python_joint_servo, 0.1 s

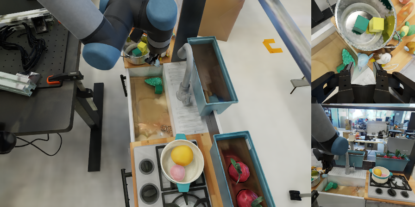R joints -198 -45 103 -141 -73 194, 615 23 73, -2 32 -95, 55 79 26, 38. Camera 580 -488 669, 3 46 -89, 100 -5 1
arm.servo_j([-3.450, -0.787, 1.794, -2.453, -1.266, 3.393])
arm.gripper.move(0.038)

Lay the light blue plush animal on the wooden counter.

arm.servo_j([-3.449, -0.773, 1.789, -2.455, -1.262, 3.400])
